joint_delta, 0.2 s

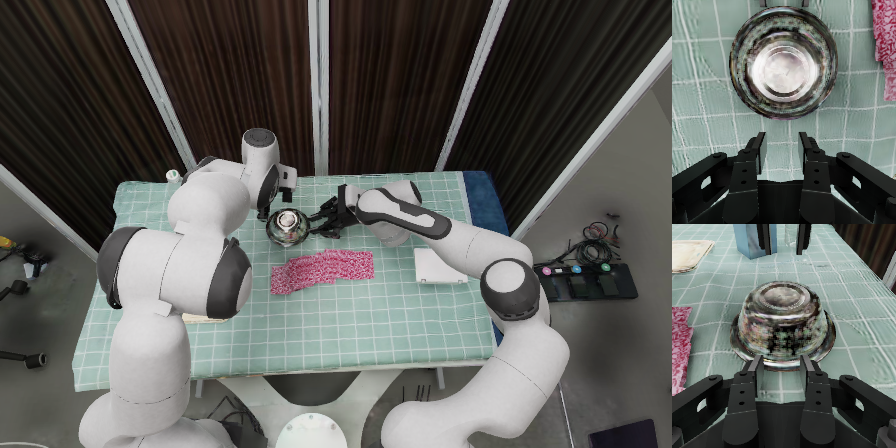R joints -38 79 60 -98 -7 146 -142, 625 45 23, -7 83 -55, 100 7 0, 34. L joints -19 30 13 -111 -2 138 34, 617 187 87, -1 9 -100, -100 -8 0, 30. Camera -17 -49 1189, 49 2 -87, 8 -100 2

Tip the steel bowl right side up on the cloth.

R498500500500500499499501 L558506465483430535583501
